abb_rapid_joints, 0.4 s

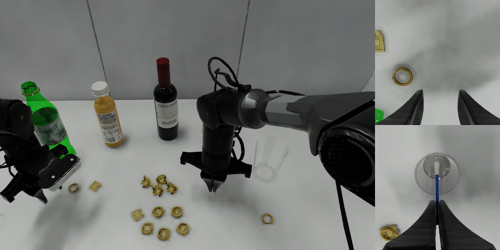R joints 34 125 -87 1 61 47, 340 -84 45, -4 0 -100, -26 -96 1, 1. L joints -5 108 -60 0 45 113, 321 277 44, -1 1 -100, -88 47 2, 34. Camera -8 -31 561, 72 1 -69, 1 -100 0
T_ROB_R: MoveAbsJ [34.3,125.0,-86.6,0.7,60.9,46.8], vmax, fine, tool0;
T_ROB_R: g_MoveTo 1.5;
T_ROB_L: MoveAbsJ [-5.2,107.9,-59.7,0.4,44.7,112.6], vmax, fine, tool0;
T_ROB_L: g_MoveTo 33.8;

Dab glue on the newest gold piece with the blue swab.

T_ROB_R: MoveAbsJ [34.0,124.9,-87.0,0.7,61.0,46.4], vmax, fine, tool0;
T_ROB_R: g_MoveTo 0.0;
T_ROB_L: g_MoveTo 34.4;
